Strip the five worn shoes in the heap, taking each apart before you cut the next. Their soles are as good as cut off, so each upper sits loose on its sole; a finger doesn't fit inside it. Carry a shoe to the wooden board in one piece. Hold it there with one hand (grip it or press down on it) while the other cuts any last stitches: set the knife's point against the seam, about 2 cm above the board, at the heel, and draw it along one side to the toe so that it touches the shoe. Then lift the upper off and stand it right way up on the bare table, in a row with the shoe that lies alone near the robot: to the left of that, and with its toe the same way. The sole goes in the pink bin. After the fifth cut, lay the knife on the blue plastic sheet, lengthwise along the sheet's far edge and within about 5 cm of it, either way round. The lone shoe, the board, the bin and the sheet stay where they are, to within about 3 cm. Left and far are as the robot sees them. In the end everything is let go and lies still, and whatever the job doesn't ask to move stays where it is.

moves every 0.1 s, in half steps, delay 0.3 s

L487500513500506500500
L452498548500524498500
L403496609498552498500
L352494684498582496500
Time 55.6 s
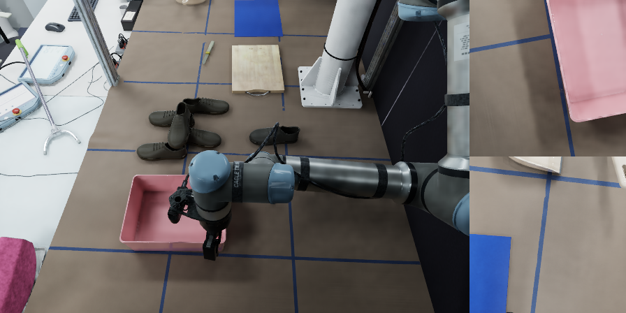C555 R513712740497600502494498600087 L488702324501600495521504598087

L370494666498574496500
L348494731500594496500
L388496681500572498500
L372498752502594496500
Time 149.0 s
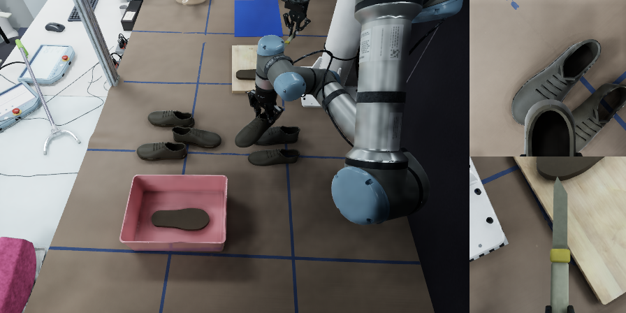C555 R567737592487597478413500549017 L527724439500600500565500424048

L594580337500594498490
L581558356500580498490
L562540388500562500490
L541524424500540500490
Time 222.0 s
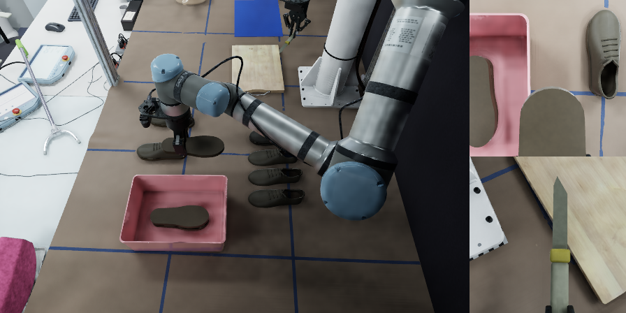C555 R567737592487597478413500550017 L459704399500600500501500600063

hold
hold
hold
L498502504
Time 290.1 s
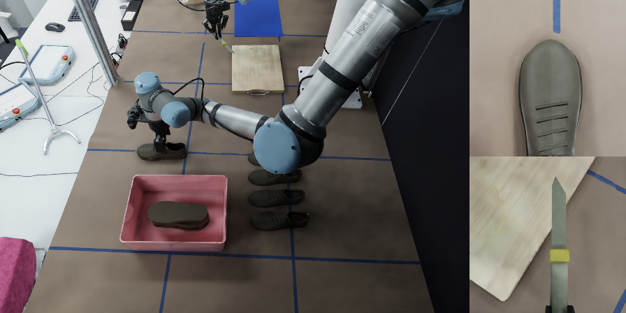C555 R478737591513597478414500449017 L433746433500600500504500600087

L502552502
L502550502
L502542502
L502536504
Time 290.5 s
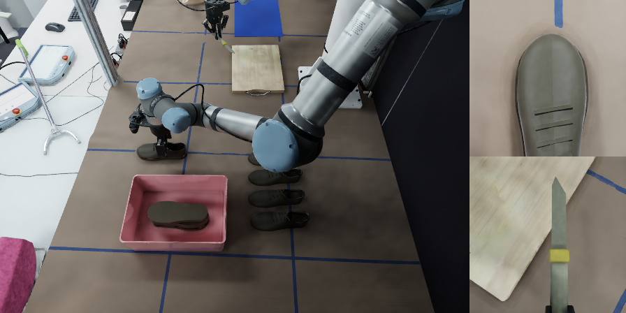C555 R478737591513597478414500449017 L433752432500600500504500600087

L502532504
L502526504
L502520502
L502516502
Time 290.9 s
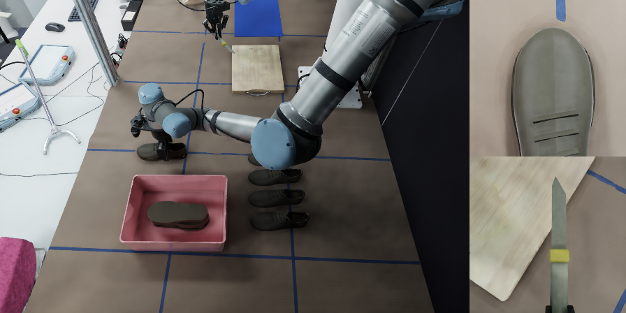C555 R478737591513597478414500449017 L433757432500600500504500600087

L502510502
L502508504500502500460
L502506504500502500460
L502504504500502500460
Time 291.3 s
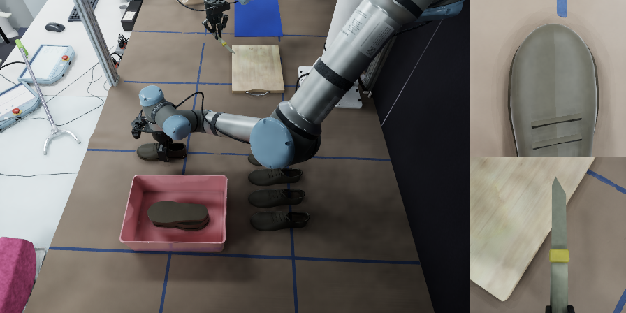C555 R478737591513597478414500449017 L433759432500600500504500600087

L502504502
L502502502500502500460
L502502500500500500460
L508484495500500500460
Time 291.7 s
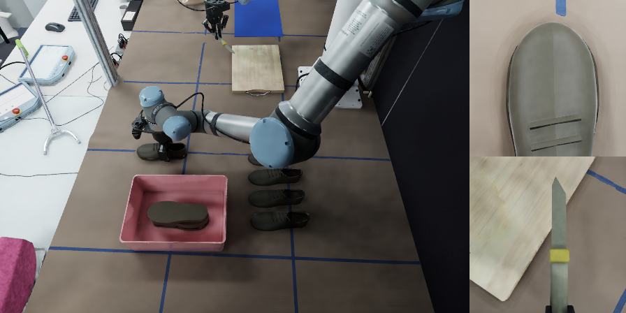C555 R478737591513597478414500449017 L433759433500600500504500600065

L508472495500500500460
L508460495
L504452496
L499448494
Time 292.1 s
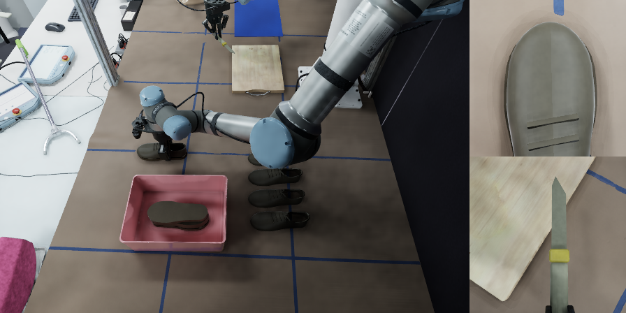C555 R478737591513597478414500449017 L434759433500600500505500600063

L499448494
L499460494
L499470494
L498482496
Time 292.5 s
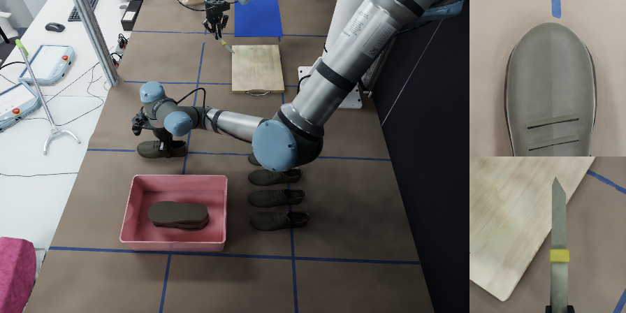C555 R478737591513597478414500449017 L435753433500600500505500600063

L498488496
L498492496
L498494496
L500496496
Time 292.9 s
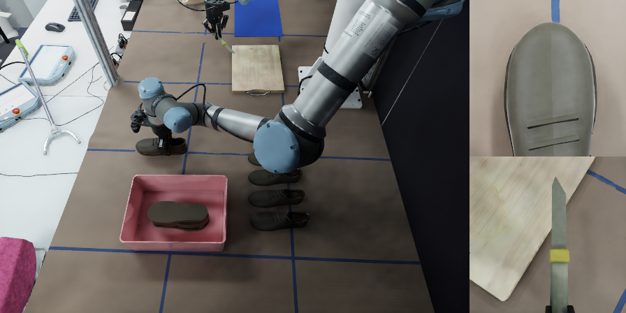C555 R478737591513597478414500449017 L435751433500600500505500600063

L500498496
hold
hold
hold
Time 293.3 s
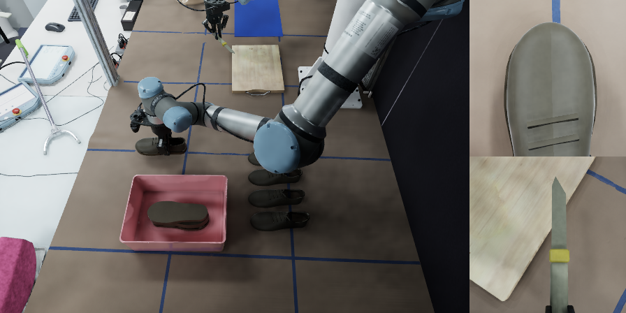C555 R478737591513597478414500449017 L434750432500600500505500600063

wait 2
L503500506500504500490
L508498517500512500490
L515496537500524500490
L527492560500540500490
L542490583498556500490
